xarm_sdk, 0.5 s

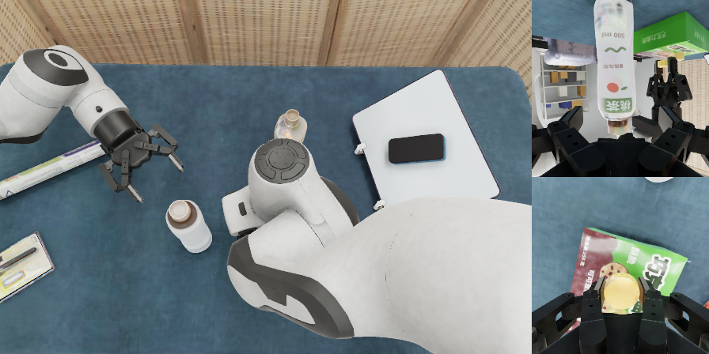R 352 -16 91, -1 -1 -100, 94 35 -2, 36. L 407 209 164, -68 -71 -19, 72 -69 4, 85. Camera 147 -8 863, 38 3 -92, 8 -100 1
right.set_servo_cartesian([351.9, -15.8, 90.9, -179.0, 0.2, 110.7])
right.set_gripper_position(363)
left.set_servo_cartesian([406.6, 209.1, 164.3, 168.0, 79.1, 34.2])
left.set_gripper_position(850)

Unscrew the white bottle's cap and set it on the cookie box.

right.set_servo_cartesian([353.3, -10.0, 76.8, -180.1, -0.4, 110.4])
right.set_gripper_position(66)
left.set_servo_cartesian([409.2, 217.8, 151.3, 179.5, 79.4, 44.0])
left.set_gripper_position(849)
